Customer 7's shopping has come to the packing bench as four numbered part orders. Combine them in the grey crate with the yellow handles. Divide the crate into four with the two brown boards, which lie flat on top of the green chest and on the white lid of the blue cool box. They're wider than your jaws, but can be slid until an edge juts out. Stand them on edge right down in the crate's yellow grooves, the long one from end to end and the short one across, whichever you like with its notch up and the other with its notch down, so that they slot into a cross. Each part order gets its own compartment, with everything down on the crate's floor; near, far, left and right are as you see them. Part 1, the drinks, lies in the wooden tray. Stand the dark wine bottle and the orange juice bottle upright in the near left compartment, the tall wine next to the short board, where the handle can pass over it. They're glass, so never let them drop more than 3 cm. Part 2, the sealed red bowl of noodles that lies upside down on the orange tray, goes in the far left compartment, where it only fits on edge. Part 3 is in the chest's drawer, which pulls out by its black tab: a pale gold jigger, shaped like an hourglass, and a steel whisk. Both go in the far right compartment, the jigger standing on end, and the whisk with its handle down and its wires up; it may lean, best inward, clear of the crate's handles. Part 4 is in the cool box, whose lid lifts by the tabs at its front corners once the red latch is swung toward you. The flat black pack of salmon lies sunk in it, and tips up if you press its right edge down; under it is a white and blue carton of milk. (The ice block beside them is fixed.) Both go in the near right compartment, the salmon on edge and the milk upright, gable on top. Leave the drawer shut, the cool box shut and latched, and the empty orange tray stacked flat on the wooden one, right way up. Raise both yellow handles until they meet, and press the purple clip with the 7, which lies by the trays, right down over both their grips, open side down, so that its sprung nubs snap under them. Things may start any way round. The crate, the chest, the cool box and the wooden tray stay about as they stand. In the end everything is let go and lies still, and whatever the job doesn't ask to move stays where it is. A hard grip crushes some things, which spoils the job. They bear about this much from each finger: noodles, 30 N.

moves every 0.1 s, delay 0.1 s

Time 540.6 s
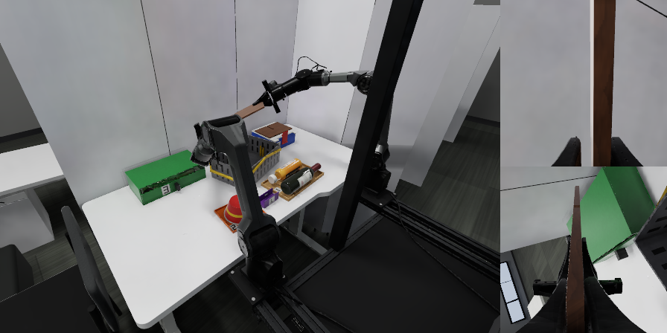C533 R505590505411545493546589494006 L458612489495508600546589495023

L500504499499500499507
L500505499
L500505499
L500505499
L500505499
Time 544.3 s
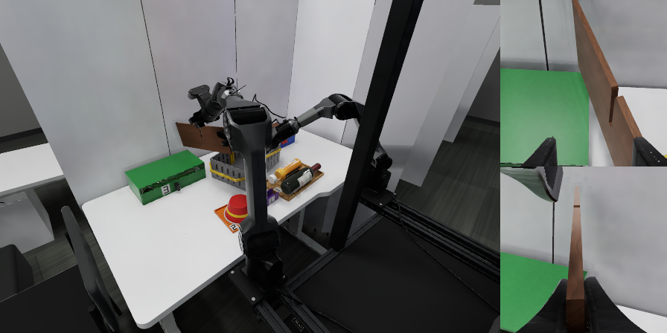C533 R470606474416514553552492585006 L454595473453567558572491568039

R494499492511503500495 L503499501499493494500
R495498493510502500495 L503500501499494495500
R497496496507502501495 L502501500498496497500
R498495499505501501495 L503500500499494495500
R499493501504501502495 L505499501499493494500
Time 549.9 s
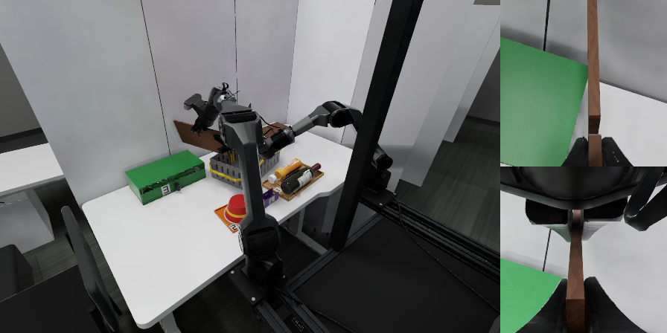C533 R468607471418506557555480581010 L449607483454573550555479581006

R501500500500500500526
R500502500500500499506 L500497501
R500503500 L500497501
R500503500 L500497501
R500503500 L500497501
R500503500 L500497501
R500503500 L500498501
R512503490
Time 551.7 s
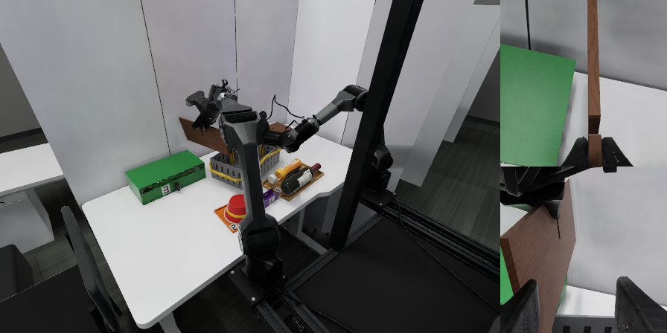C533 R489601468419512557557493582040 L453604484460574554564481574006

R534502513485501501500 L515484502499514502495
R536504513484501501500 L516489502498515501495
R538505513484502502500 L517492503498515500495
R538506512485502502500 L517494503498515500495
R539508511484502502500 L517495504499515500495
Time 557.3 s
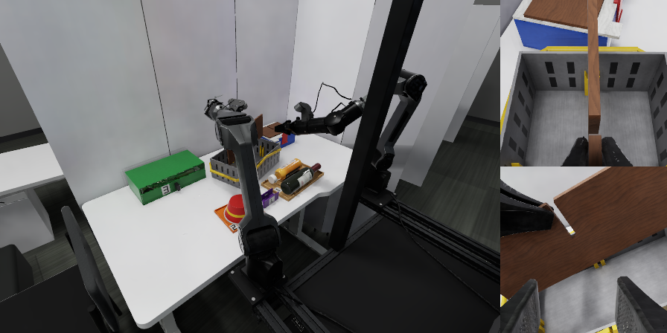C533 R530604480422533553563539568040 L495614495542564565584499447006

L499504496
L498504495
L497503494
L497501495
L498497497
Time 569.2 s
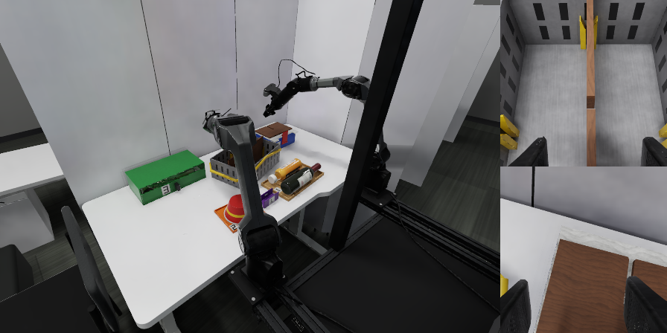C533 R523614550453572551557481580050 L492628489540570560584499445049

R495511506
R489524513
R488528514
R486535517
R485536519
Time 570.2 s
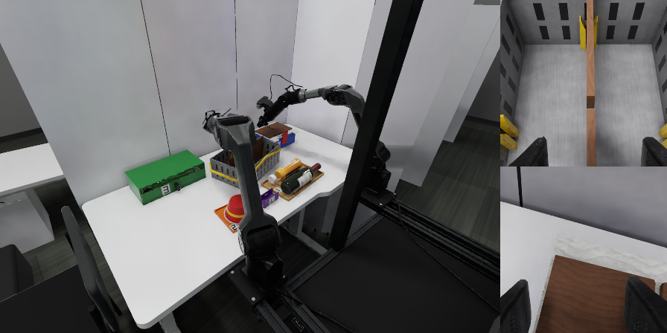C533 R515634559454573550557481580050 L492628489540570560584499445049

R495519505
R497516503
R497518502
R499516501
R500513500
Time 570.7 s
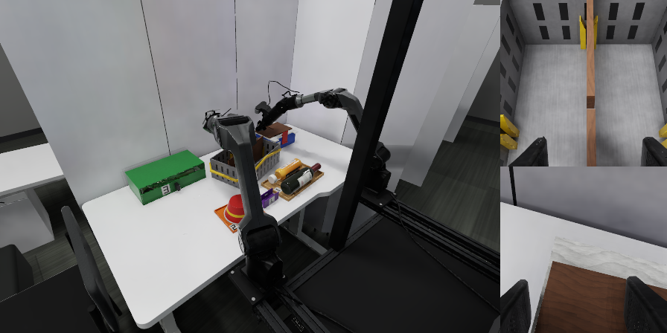C533 R514640561453572551558481580050 L492628489540570560584499445049

R506509507
R511507515
R516507521501500500500
R517506524
R516504524
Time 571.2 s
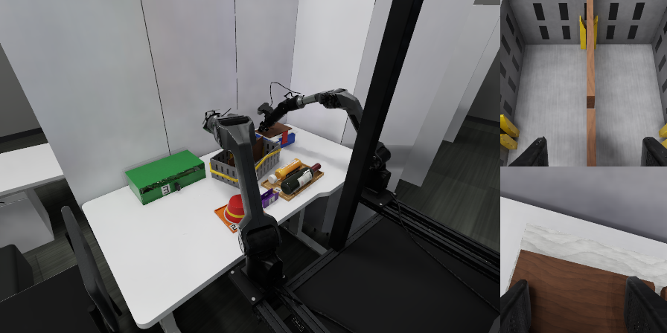C533 R518642566454573551558481579050 L492628489540570560584499445049

R515504524
R515504523
R516505522
R511505513
R505505506
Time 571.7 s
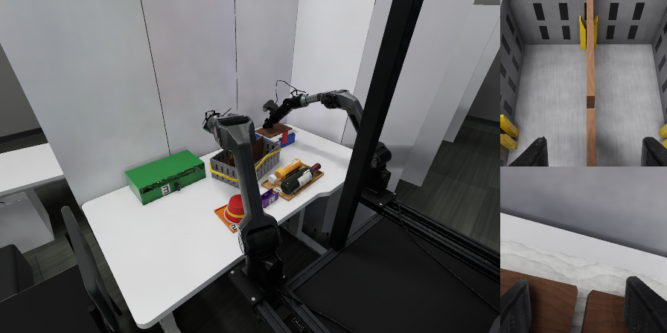C533 R525642576453571552558480579050 L492628489540570560584499445049

R501505501
R498506498
R498490497
R498475496
R509474498500504502500
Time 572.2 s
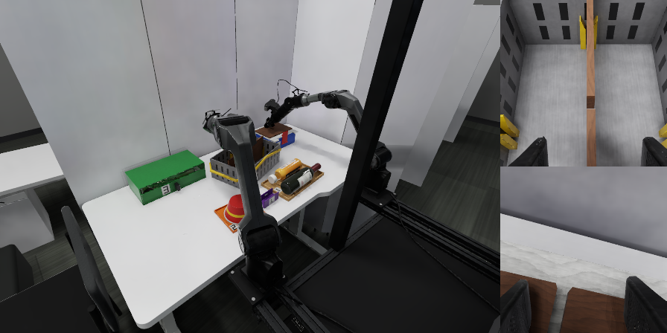C533 R526641577454572552558481579050 L492628489540570560584499445049

R521475501502508505500
R529480502504511508500
R534485502505512509500
R535486501505512510500
R535484499506511510500
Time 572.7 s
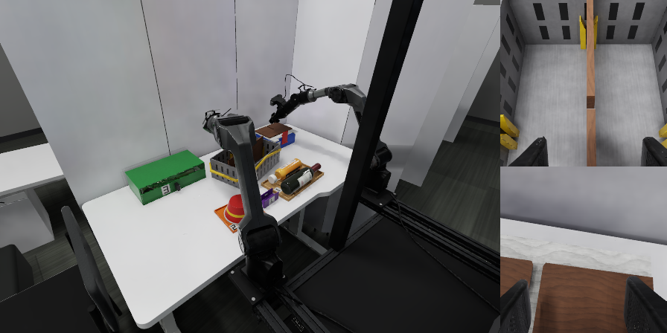C533 R535635576455569557568484572050 L492628489540570560584499445049

R534485495505510510500
R534486491505510510500
R534486489505510511500
R533485488506510512500
R530485488506509512500
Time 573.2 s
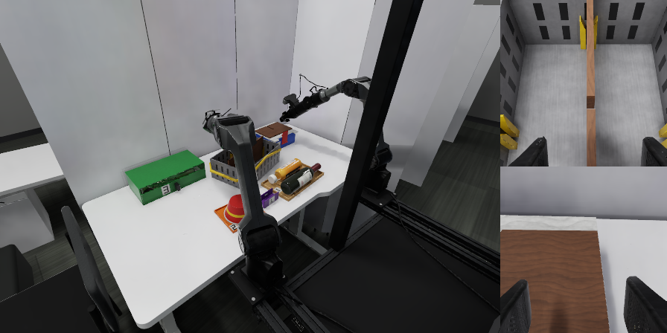C533 R549631573457561567578489561050 L492628489540570560584499445049

R527486488505508511500
R522488488505506509500
R513491492504503506500
R510492493504502504500
R510493493503502504500
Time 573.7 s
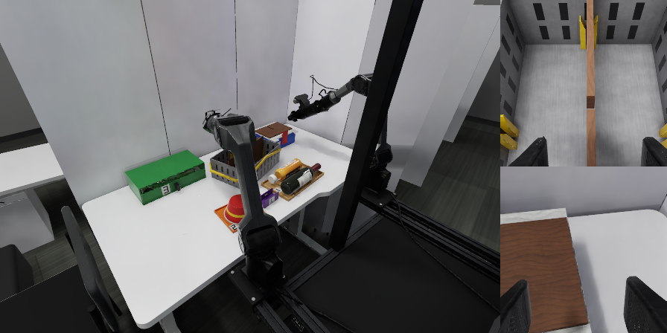C533 R558627568457553573585496553050 L492628489540570560584499445049

R510493493503502504500
R510494494502502504500
R508494494502502504500
R508494494503501504500
R508494494503501504500
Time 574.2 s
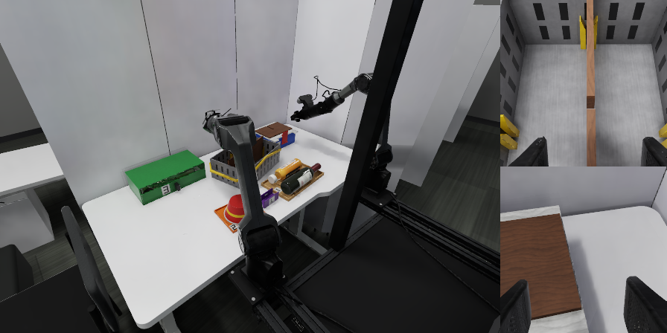C533 R562626565457550575587499550050 L492628489540570560584499445049

R507494495503501503500
R504495497502501502500
R502495498
R501496499
R501496499
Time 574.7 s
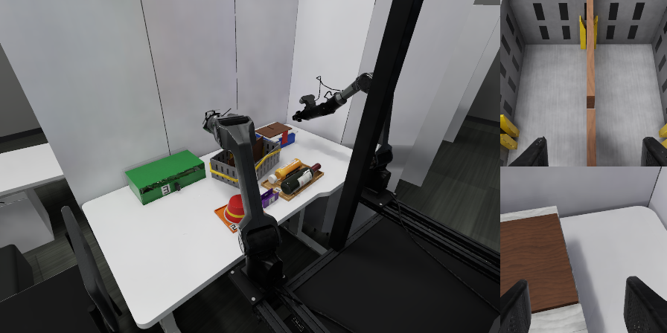C533 R564626564457549576587501549050 L492628489540570560584499445049

R501497499
R501497499
R501497500
R500498500
hold
hold
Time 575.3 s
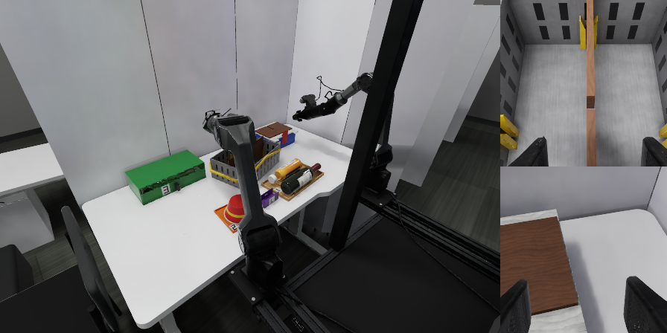C533 R564625564457548576587501549050 L492628489540570560584499445049

hold
R485502503498497499500
R471503505497494497500
R463505506495493496500
R458512504493492494500
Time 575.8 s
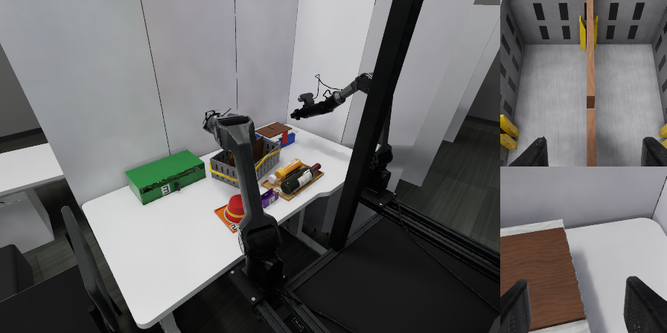C533 R559623566455547576586500551050 L492628489540570560584499445049

R456516503492492493500
R462516501493493493500
R461516499493493493500
R459516498493493493500
R464514498493494493500
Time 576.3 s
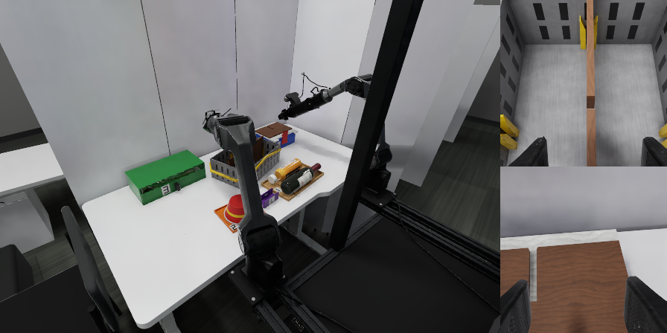C533 R543626567451555567580498560050 L492628489540570560584499445049

R463515495493494492500
R462516494494494491500
R468515494495494492500
R467516491495494492500
R464516490494494491500
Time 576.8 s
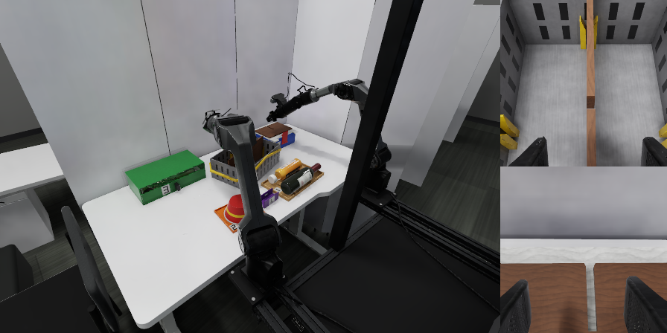C533 R528629566450563560574496567050 L492628489540570560584499445049

R470515490495495492500
R475520489495496493500
R480524491496497494500
R483525492497498494500
R485523493497498494500
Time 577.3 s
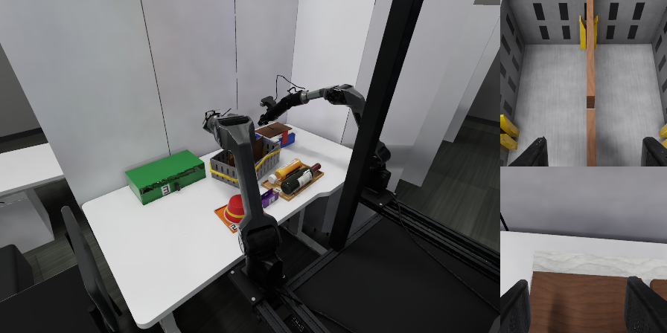C533 R517634563451569553570494572050 L492628489540570560584499445049

R491517495498499495500
R496515497499499497500
R499516498
R499517499
R499515499
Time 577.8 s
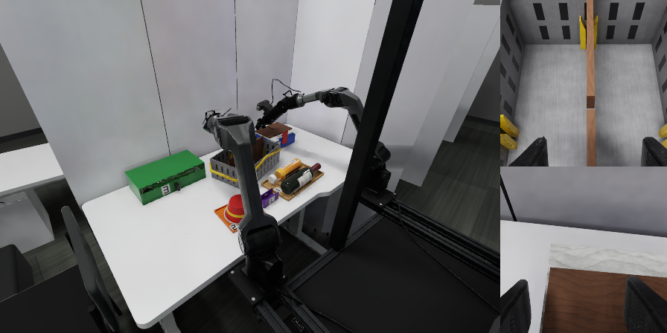C533 R514638561452571552568493573050 L492628489540570560584499445049

R499515499
R500515499
R499516499
R500517499
R500514499
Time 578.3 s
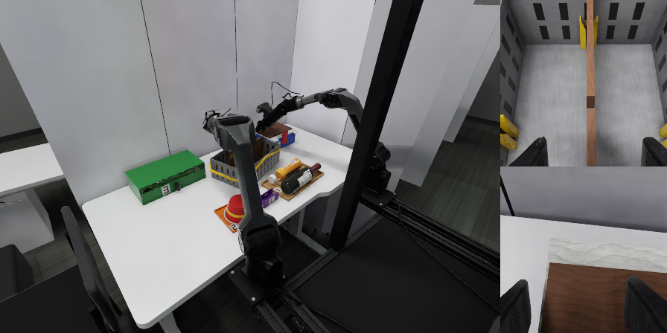C533 R514641562452571552568493573050 L492628489540570560584499445049

R500511498
R500509499
R500508499
R500508499
R500508499
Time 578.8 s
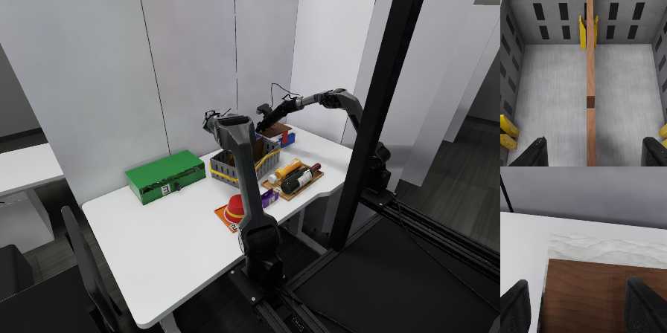C533 R514643561452571552568493573050 L492628489540570560584499445049

R499506499
R499504499
hold
hold
hold
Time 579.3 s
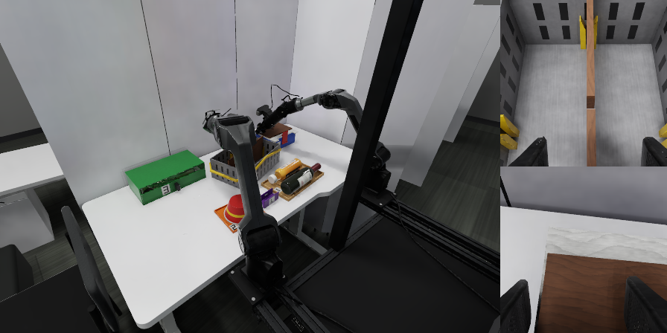C533 R514644561453571552568492573050 L492628489540570560584499445049

R499501499
R500503500
R500504500
R500505500
R500506500
R501507500
R501507499
R502507499
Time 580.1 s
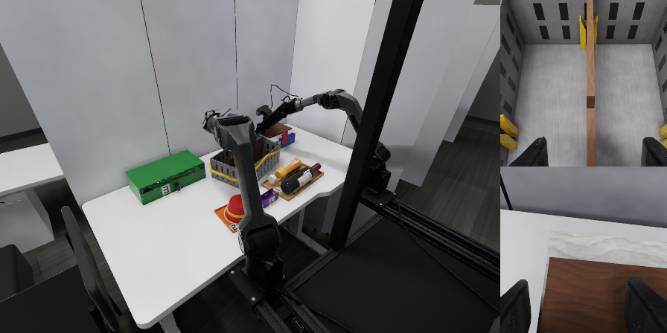C533 R514644562452571552568492573050 L492628489540570560584499445049

R502507499
R502507499
R502507499
R500500500500500500500
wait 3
R507501505499501499500
R513501511
R514500513500498497500
R515500515502496494500
R513499515504493492500
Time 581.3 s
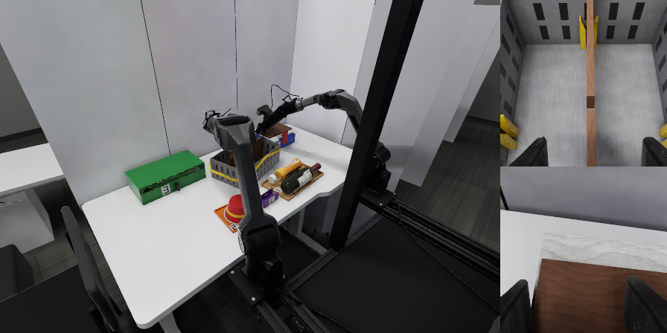C533 R515644563452571552566491574050 L492628489540570560584499445049

R511498514506491490500
R512497515506491491500
R513498516505492492500
R516499519503495494500
R518499521501498496500
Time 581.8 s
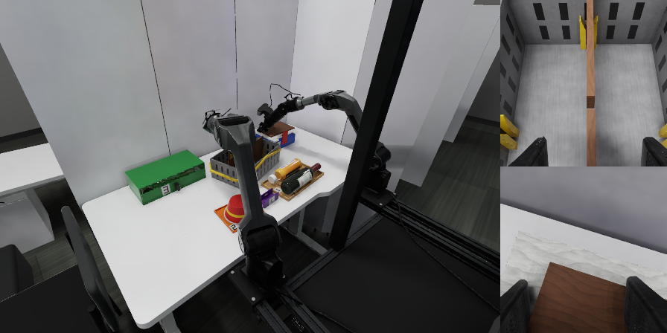C533 R517644568452571551555479581050 L492628489540570560584499445049

R519500521
R519500521
R519500521
R519500521
R515501515
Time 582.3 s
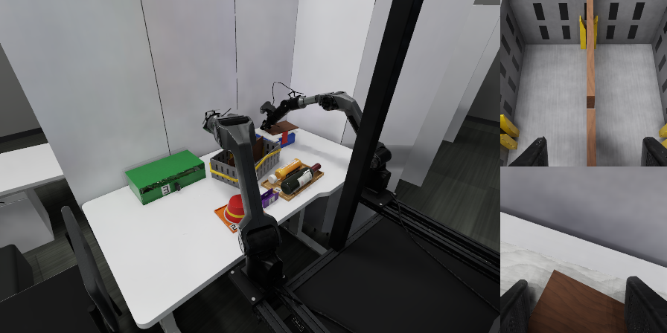C533 R521643575452571552553477581050 L492628489540570560584499445049

R512502509
R509502505
R508502503
R508488502
R508472502
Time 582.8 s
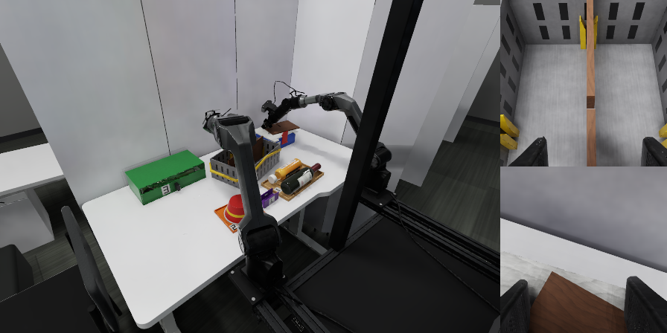C533 R522643578452571551553477581050 L492628489540570560584499445049

R520471505501506502500
R531470508503511505500
R538468509506514509500
R538468509507514511500
R537468505508513512500
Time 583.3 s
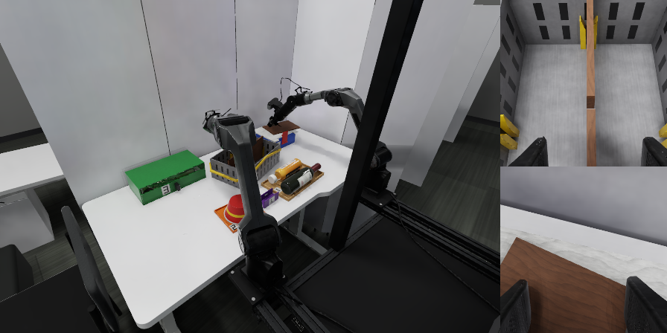C533 R533640578457572554562480576050 L492628489540570560584499445049

R535468502509512512500
R535469497508511512500
R534470495508511513500
R533470491508510514500
R532471488508509514500
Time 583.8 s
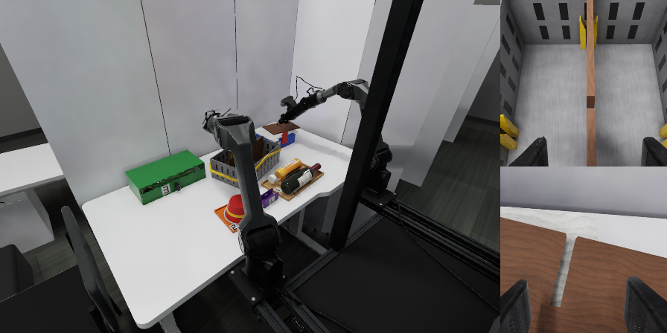C533 R548635576459564565576485563050 L492628489540570560584499445049

R528472486507508514500
R524473486507506513500
R519475487506504511500
R511478493506502508500
R508479494505502507500
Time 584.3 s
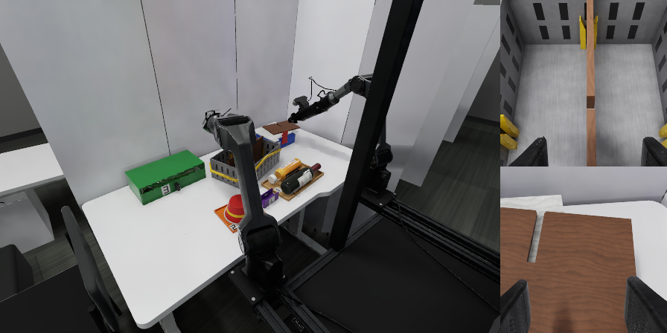C533 R559631570458556571584494555050 L492628489540570560584499445049

R506480494505502507500
R507481493505501507500
R506481495505501507500
R506482496505501506500
R505482496505501505500
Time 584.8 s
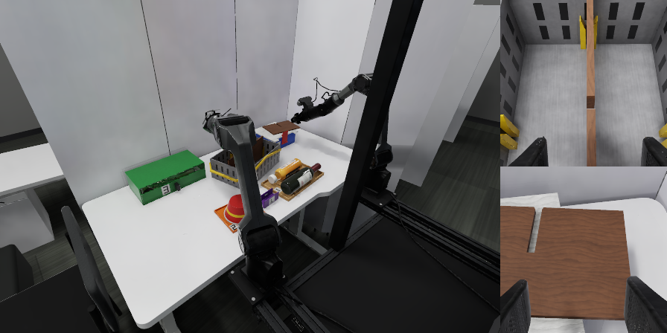C533 R563630566456553573585498553050 L492628489540570560584499445049

R505482495504501505500
R505482496504501505500
R503482498504501505500
R501483500505500504500
R500483501505500503500
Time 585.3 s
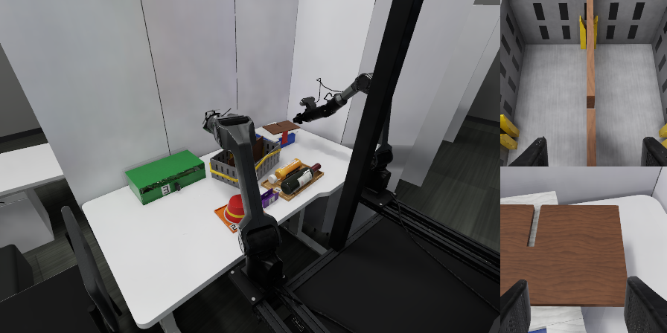C533 R565629564456551573586501551050 L492628489540570560584499445049

R499484502504500502500
R499484502504500502500
R499484502504500503500
R500486502503500502500
R500491501
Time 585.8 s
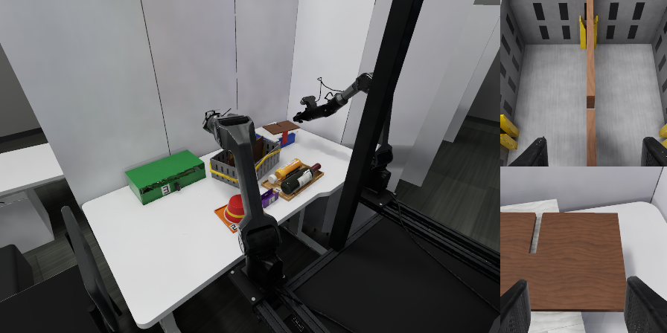C533 R565627564455549574586501551050 L492628489540570560584499445049

R500496501
hold
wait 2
R505495498506497495506
R511492495511493490506
R515490492515490486500
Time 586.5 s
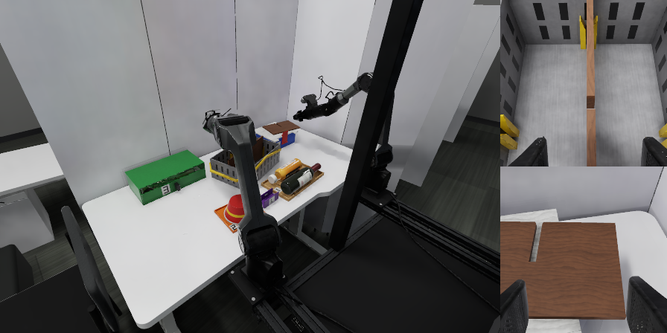C533 R565624565454547576585498553054 L492628489540570560584499445049

R516491490516489485500
R513494491516488484500
R510497494515488483500
R507500497515488483500
R506503498515488483500
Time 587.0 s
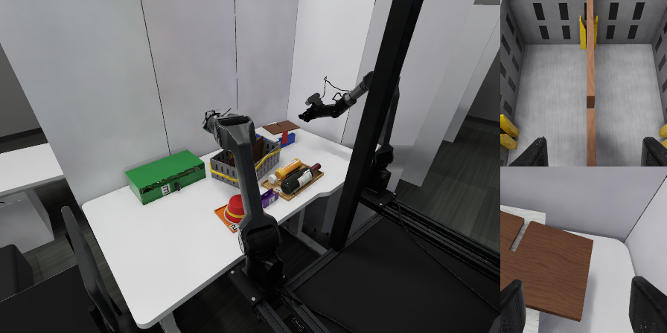C533 R571620563451539578573470561055 L492628489540570560584499445049

R505506500515488483500
R504509501514488483500
R503514502513487483500
R503517502513487483500
R502519502513487484500
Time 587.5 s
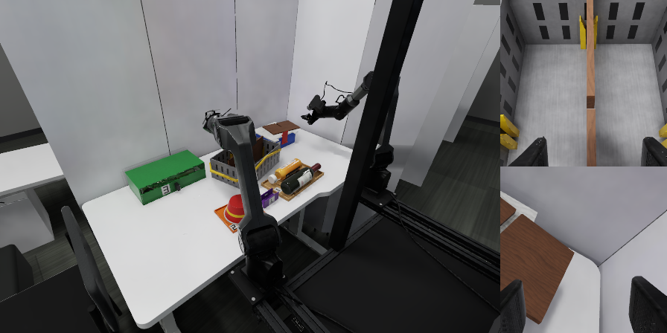C533 R573620564445532577552441562055 L492628489540570560584499445049

R501518502513487484500
R501518501513487484500
R502517500514487485500
R501516500515486485500
R501516500515486486500
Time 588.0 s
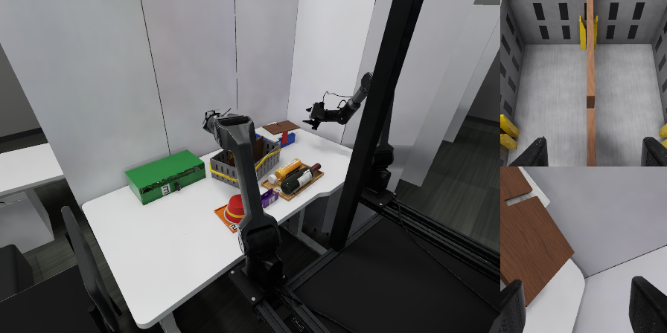C533 R574625564438530572527421555056 L492628489540570560584499445049

R500518501515486487500
R500519501515486487500
R498520503516485488500
R497522506516485489500
R495525509516485490500
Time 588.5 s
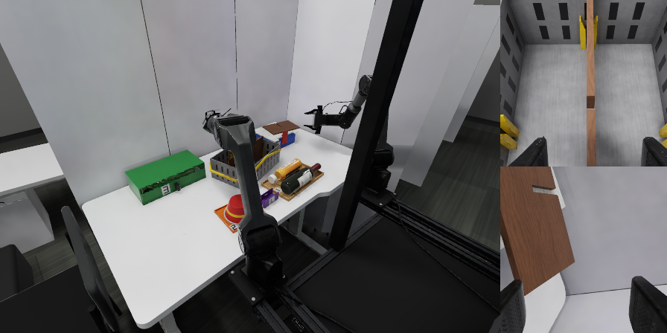C533 R574630565428525565502408538056 L492628489540570560584499445049

R494527511516485491500
R488530513516485492500
R485530514515486493500
R487524510510490495500
R485516509505495497500
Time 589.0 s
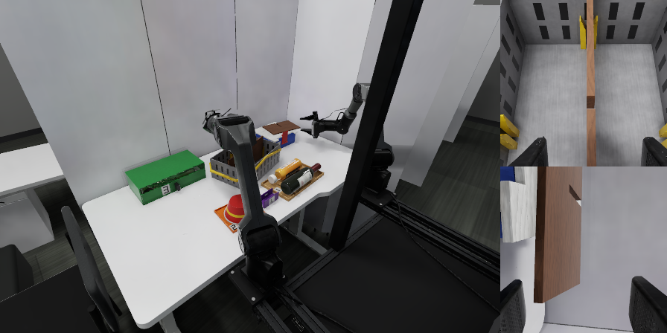C533 R571639571418520554486402515056 L492628489540570560584499445049

R484509508
R482507508500499500500
R487507507
R491509507
R493509507497502499500
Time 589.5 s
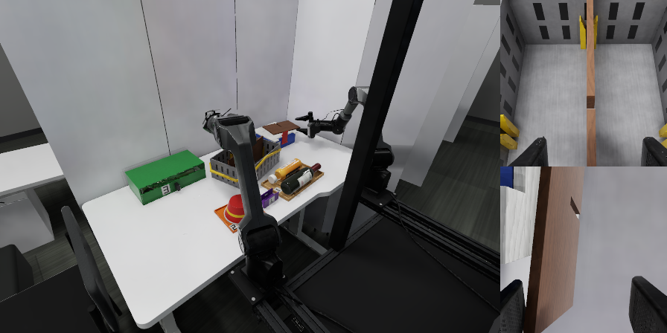C533 R565640574416517551485401508056 L492628489540570560584499445049

R492509507497502500500
R492509506497502500500
R492509506497502500500
R492509506496502499500
R494508505496502499500
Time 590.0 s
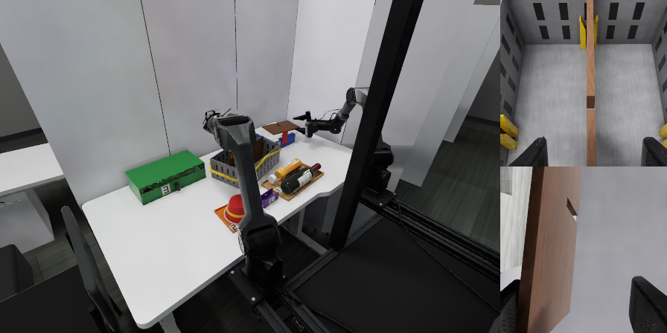C533 R562640576416517551485401507056 L492628489540570560584499445049

R496508504496502500500
R498509502497502500500
R498509502497502500500
R498508502497502500500
R498508501497502500500
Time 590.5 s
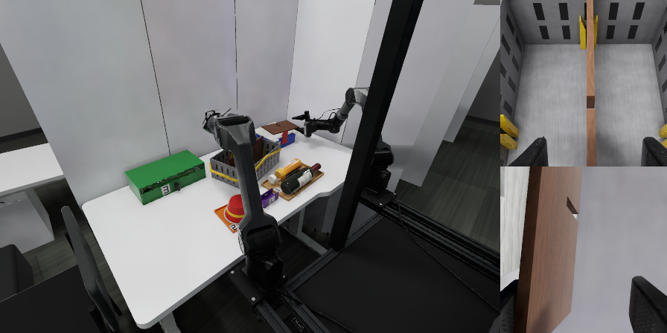C533 R561640576416518551484402508056 L492628489540570560584499445049

R500507501
R500505501
R501504500
R500502500
hold
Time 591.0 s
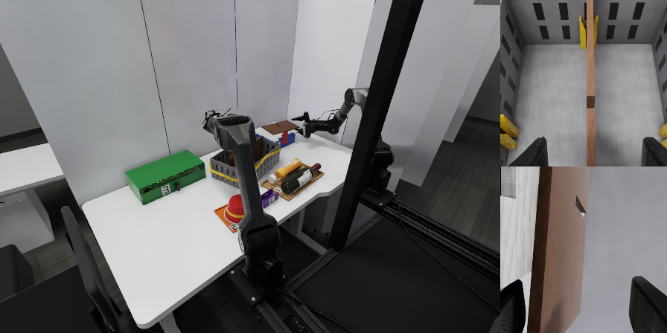C533 R561642577417519552485402511056 L492628489540570560584499445049

hold
hold
R500500499500500500460 L495492489500496494500
R500501499500500500460 L489483477500492489500
R500500500500500500460 L490484479501493489500
R501486499501500500478 L490479477502491487500
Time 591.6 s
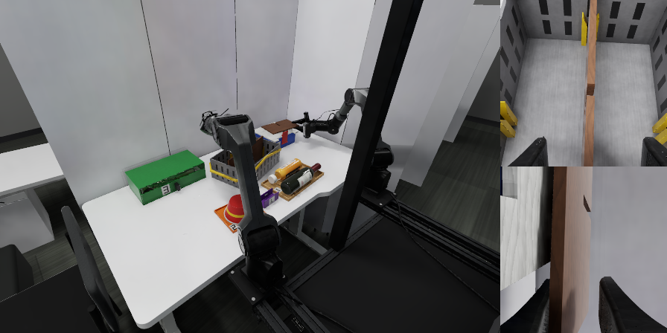C533 R561642577417519552485402511015 L490627485541568561586493450049

R501470499501500500494 L491476474503490486500
R501460496499500499494 L493476471503490485500
R500454493498501498495 L491475473504490485500
R498456491497501499495 L493479477504491487500
R493460482492504500495 L493478475505490487500
